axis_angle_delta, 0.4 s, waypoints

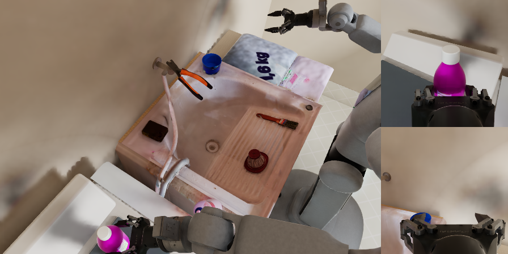R 539 -328 227, 92 28 -28, 30 -95 3, 102. L 497 733 246, 74 42 -53, 50 -87 1, 63. Camera 248 739 1001, 29 -46 -84, -84 -54 0

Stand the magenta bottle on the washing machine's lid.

left position: -0.2 0.0 -0.4; rotation: 0.12 0.98 -0.19 0.4; gripper: 2.4
